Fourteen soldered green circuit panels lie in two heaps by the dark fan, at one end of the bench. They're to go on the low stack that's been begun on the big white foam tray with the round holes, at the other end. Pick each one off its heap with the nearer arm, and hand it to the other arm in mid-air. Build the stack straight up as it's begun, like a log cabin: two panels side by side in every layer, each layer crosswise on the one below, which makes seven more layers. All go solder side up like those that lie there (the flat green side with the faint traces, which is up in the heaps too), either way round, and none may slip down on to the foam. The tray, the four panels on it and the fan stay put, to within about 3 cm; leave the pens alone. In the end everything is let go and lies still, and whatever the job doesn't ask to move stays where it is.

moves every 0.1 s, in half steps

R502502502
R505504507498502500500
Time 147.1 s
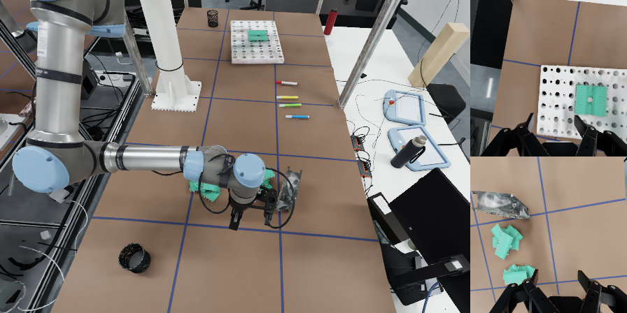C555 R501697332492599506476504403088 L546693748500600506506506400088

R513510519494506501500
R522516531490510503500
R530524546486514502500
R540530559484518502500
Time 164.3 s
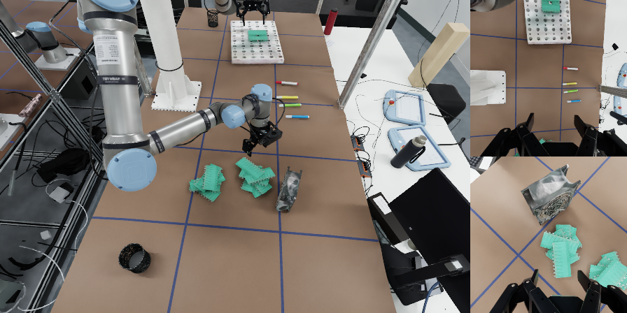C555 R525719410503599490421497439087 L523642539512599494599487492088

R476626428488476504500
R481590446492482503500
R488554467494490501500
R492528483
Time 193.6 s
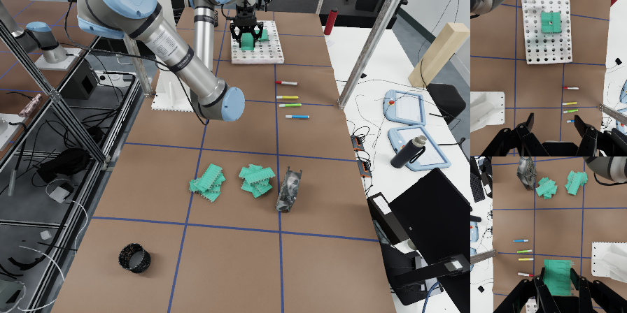C555 R515648510510599502401510508060 L529645580510599494599490493088

R536420618503502494490 L476420378
R538418622503502494490 L473418374500502498500
R538422618 L476420380
R535424612 L477424384
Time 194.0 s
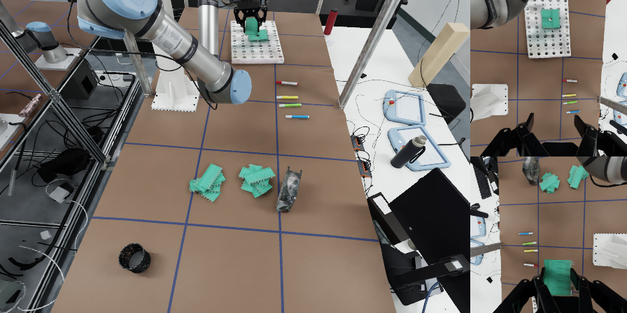C555 R520638524512599504401512509060 L526636565510599494599489492088

R525444583 L483444416
R515464554 L489462445
R508480531 L494478469
R504490518 L496490484
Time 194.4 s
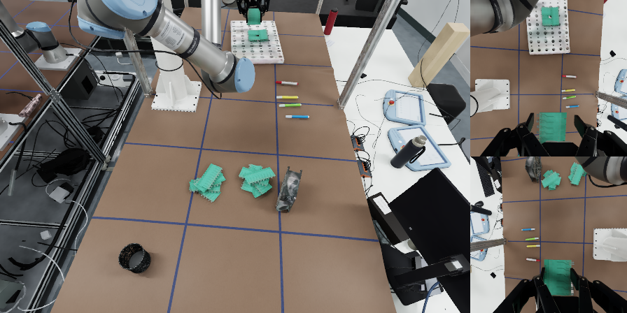C555 R522633532513599504401513509060 L524631557511599494599489492088

R501496510 L497494492
R501498506 L499498496
hold
hold
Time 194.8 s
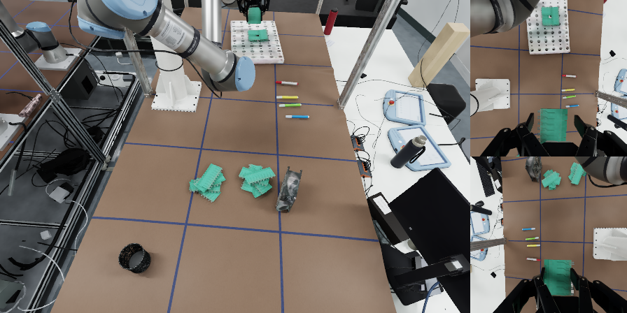C555 R522632533513599504401513509060 L524630557511599494599489492088

hold
hold
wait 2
L500502498500500500484
L499504496500500500484
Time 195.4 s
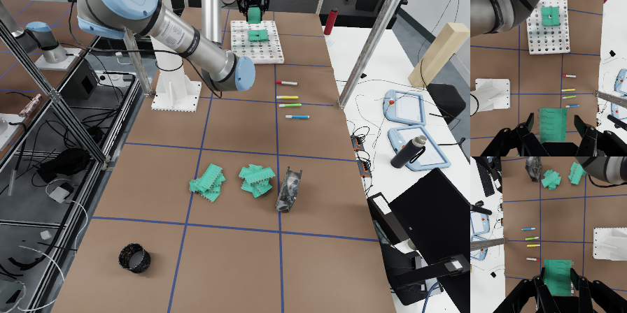C555 R522632533513599504401513509060 L524630556511599494599489492088

L499504494500500500484
L499506494
L501506494
L501506494
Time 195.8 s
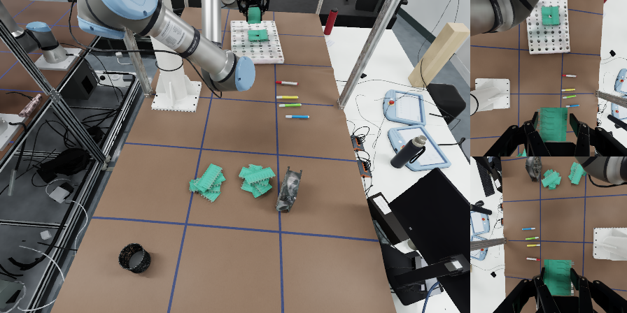C555 R522632533513599504401513509060 L524631556511599494599489492072

L501506494498498498500
L501506494
L499506494
L499506496
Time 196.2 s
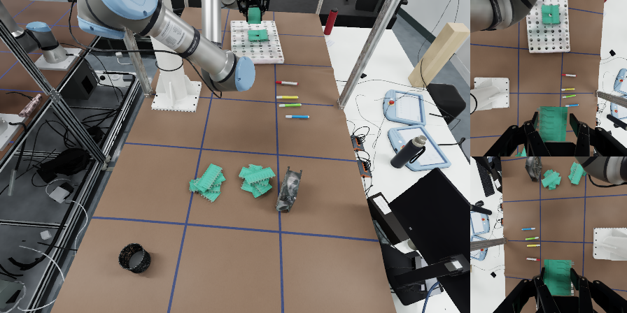C555 R522632533513599504401513509060 L524631555511599493599488493072

L499506496
L499506496
L499506496
L499506496
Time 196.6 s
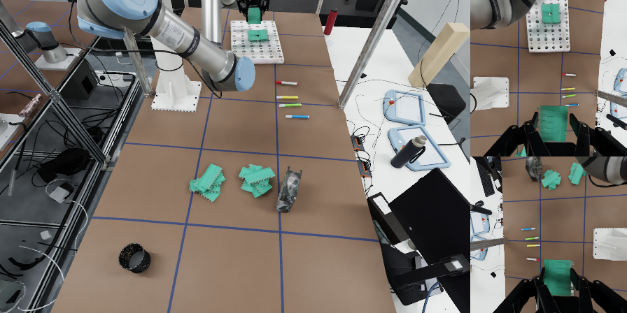C555 R522632533513599504401513509060 L524632554512599493599488493072

L502506498
L502506498
L502504500
L500504500500498500460
